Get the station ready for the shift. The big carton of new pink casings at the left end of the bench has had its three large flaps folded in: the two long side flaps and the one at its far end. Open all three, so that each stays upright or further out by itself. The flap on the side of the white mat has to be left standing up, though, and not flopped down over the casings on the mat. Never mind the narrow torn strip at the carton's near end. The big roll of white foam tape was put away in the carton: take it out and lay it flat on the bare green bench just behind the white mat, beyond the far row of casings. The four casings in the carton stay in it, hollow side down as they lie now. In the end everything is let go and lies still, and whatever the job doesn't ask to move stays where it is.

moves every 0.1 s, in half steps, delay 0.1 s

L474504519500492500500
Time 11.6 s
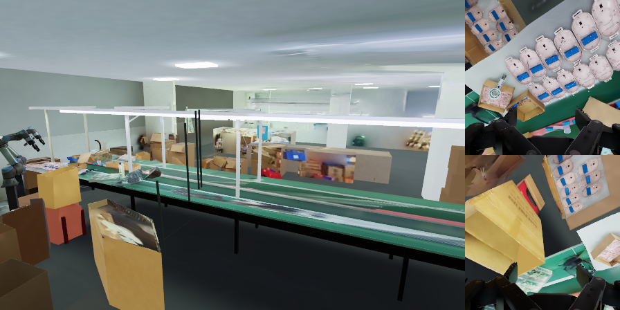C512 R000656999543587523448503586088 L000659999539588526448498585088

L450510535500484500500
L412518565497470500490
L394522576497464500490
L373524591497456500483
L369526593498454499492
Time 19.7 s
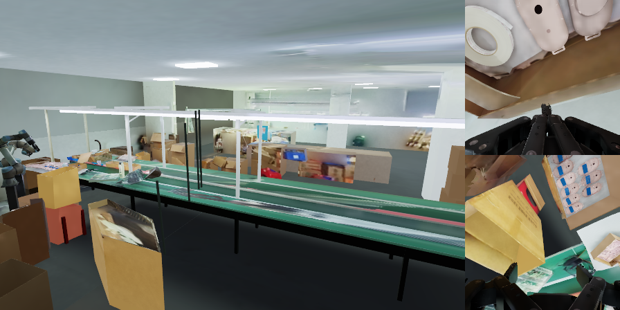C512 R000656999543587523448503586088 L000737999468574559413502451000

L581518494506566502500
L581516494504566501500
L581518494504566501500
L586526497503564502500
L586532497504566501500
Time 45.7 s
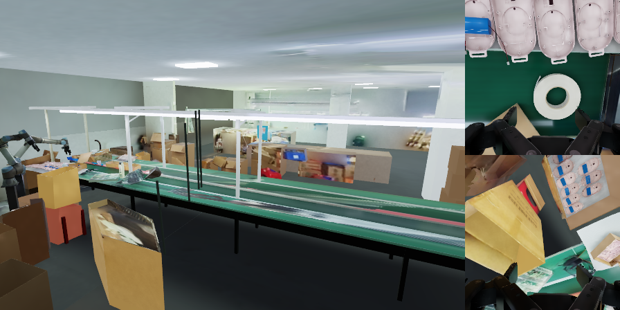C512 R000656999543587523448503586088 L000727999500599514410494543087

hold
hold
hold
hold
hold
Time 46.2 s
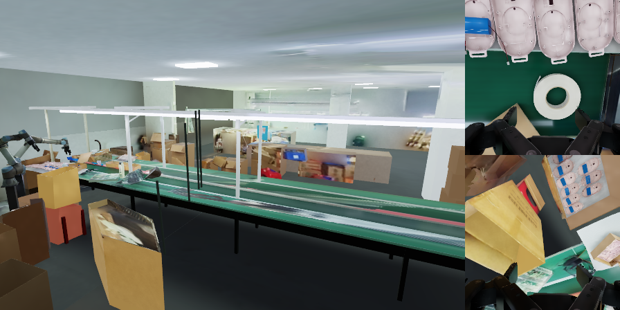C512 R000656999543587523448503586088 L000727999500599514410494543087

done
